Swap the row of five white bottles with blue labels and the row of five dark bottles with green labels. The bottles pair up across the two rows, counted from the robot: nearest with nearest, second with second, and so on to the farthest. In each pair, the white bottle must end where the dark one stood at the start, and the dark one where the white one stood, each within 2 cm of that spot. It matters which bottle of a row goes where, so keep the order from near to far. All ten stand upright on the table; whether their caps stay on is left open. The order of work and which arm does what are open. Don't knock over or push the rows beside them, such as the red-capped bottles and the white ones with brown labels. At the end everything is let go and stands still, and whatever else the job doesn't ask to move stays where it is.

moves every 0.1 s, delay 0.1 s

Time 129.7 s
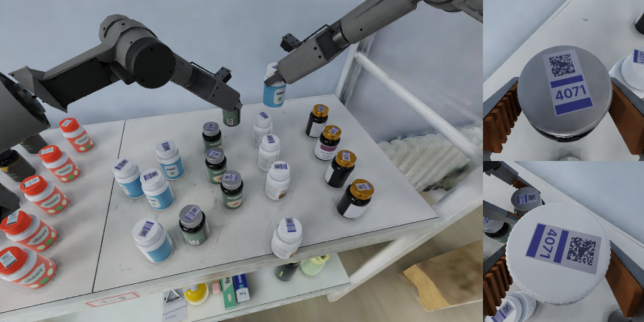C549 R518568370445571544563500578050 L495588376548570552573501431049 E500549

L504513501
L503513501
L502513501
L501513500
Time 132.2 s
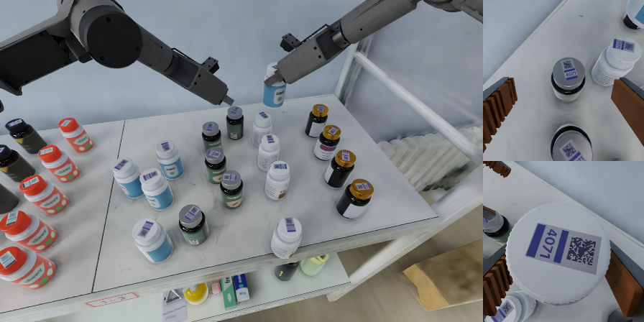C549 R518568370445571544563500578050 L487577368547573549572500430062 E500549

L469475480498501502504
L469475481498501502500
L479483487
L488490493
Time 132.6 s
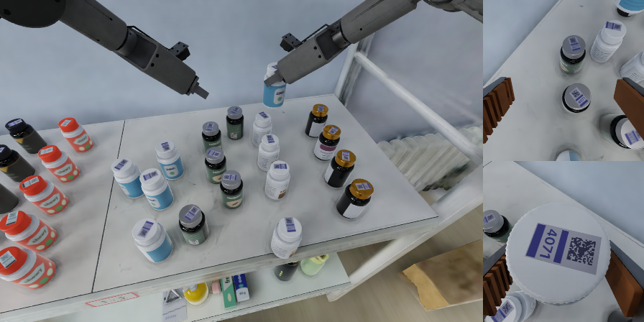C549 R518568370445571544562500578050 L474567360546576546571500429066 E500549

L495496497
L498498499
hold
hold
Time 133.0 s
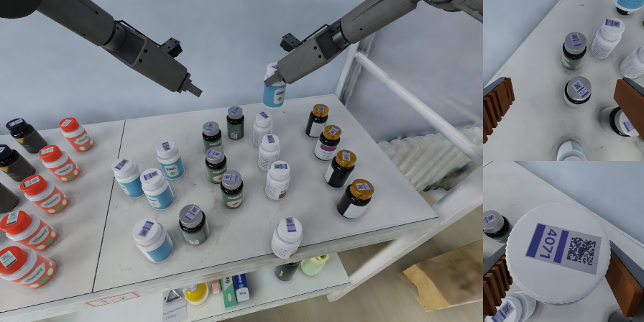C549 R518568370445571544562500578050 L472566359546576546571500429066 E500549

hold
B500504504
B499508509
B498513513
B498516514
B498517515
B498517516
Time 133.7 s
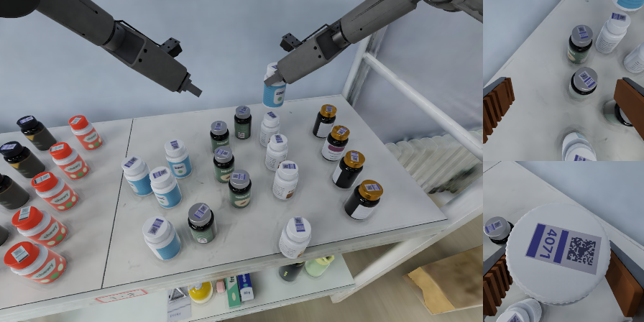C549 R516567371444571544562500578050 L470565360546576546571500429066 E500549

B498517516
B497517516
B497518516
B498518515
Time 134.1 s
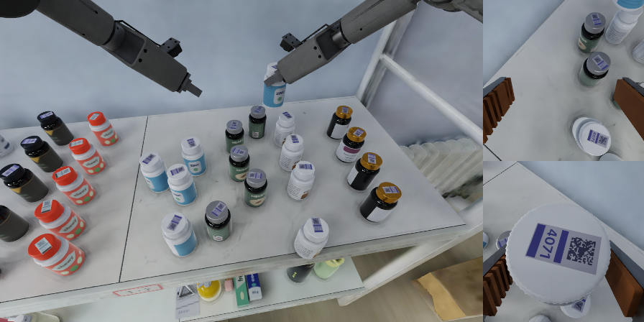C549 R518563372444571543561500579050 L473561360545576547572500430066 E500549

B498518515
B498517516
B497517516
B498517516
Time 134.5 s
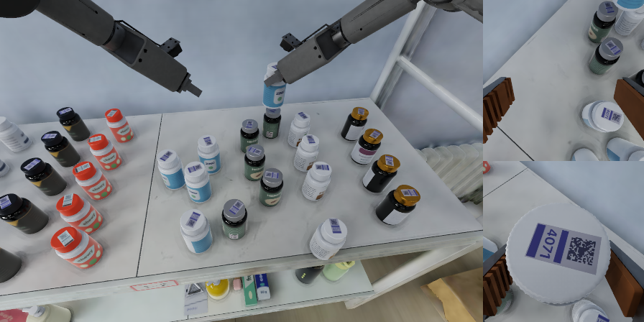C548 R517565370444571543561500579050 L471563358545576547572500430066 E500549

B498517516
B498517515
B499517515
B499517516
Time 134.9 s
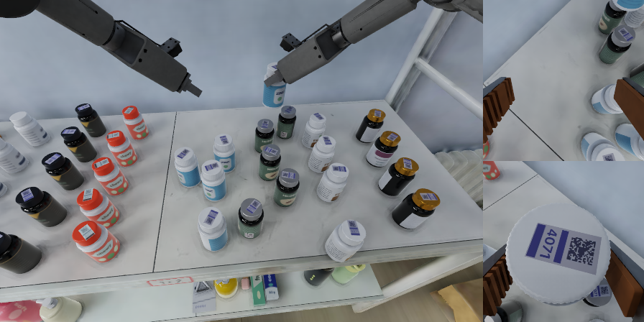C548 R518567371445571544563500578050 L472565359546576546570500429066 E500549

B499517516
B499518516
B499518516
B499518516
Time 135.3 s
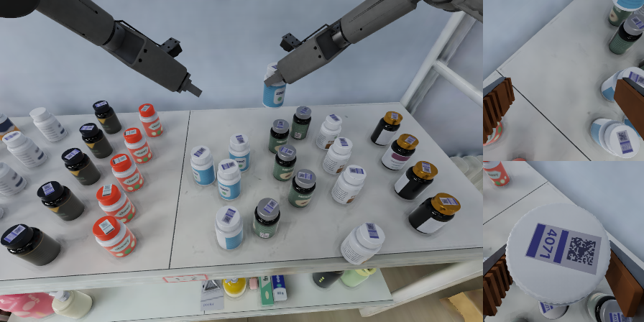C548 R517566370444571544562500578050 L471564359546576546571500429066 E500549

B499517515
B499517515
B499517515
B499517515
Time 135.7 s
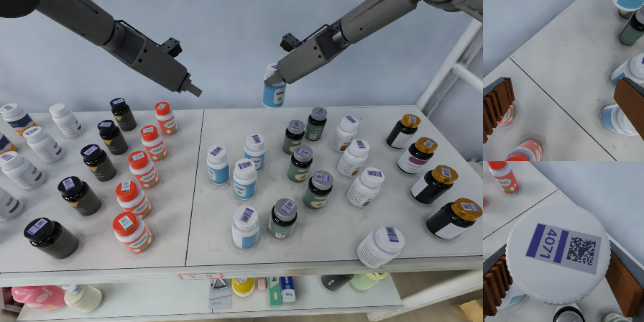C548 R516566372445571544562500578050 L471564360546576546571500429066 E500549

B500513511
B500508507
hold
hold
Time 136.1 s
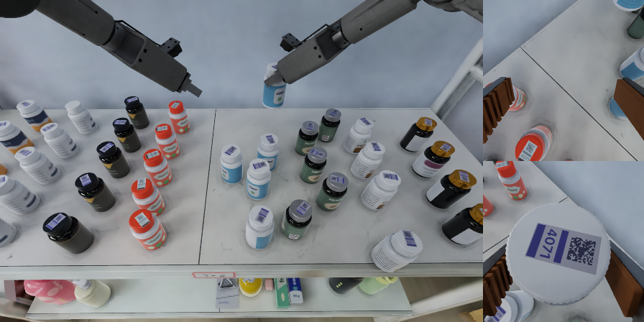C549 R516563369445571545563500578050 L470561358546576546570500429066 E500549

hold
hold
R496504499500501500490
R493508499500502500490
R492509499
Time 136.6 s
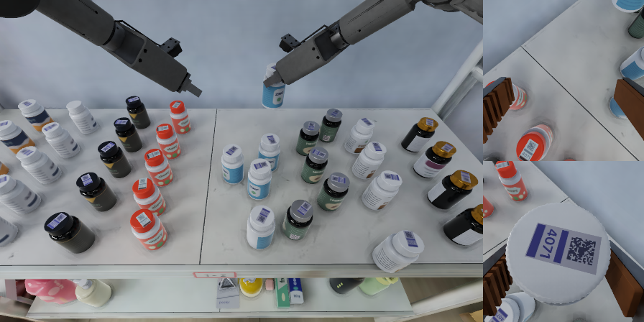C549 R515564369446571546565500576050 L471561358546576546570500429066 E500549

R491509499500502500490
R490509499
R490510498500502500490
R491510499500503500490
